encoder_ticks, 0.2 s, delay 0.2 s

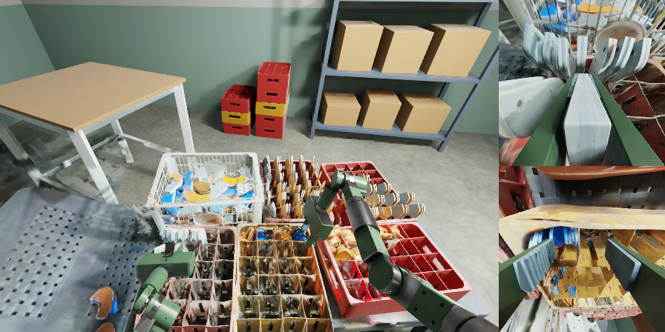R joints 146 -99 -61 -32 -16 91 79, 680 -214 129, -9 23 -97, -100 -6 8, 61. L joints -76 -100 116 -105 41 44 -34, 610 249 172, 84 0 -54, 2 -100 4, 12. Torso joints 570. Base. Camera 135 -1 908, 79 0 -62, 0 -100 -1
3711,922,1355,1686,1864,3080,2951,61,1184,906,3364,852,2517,2552,1661,12,570,0,0,2048

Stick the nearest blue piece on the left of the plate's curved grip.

3668,875,1289,1582,1814,3040,2990,24,1240,892,3380,789,2608,2487,1627,0,570,0,0,2048
